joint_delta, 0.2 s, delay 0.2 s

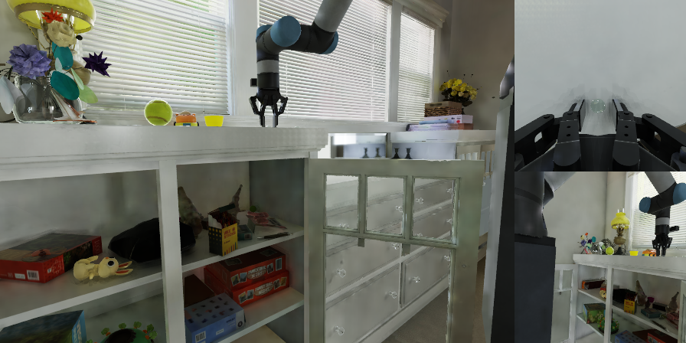R joints -212 -51 88 -127 -90 8, 645 -249 409, -1 0 -100, -64 -77 0, 32. Camera 120 539 349, 59 -80 -11, -81 -59 -2

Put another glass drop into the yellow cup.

R501499500503502500468
